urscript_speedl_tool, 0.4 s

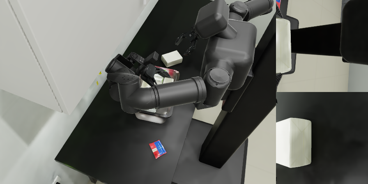R 290 1099 1163, -59 76 -25, 40 0 -92, 107. L 165 922 727, 82 53 -21, -25 0 -97, 84. Camera 1167, 1 80 60, 100 -1 0

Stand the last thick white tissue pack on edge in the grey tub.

speedl(in_tool([0.011, 0.003, 0.007, -0.01, 0.02, 0.00]), a=5) # right
rq_move(0) # right
speedl(in_tool([0.000, 0.001, -0.001, -0.01, -0.01, 0.00]), a=5) # left
rq_move(107) # left
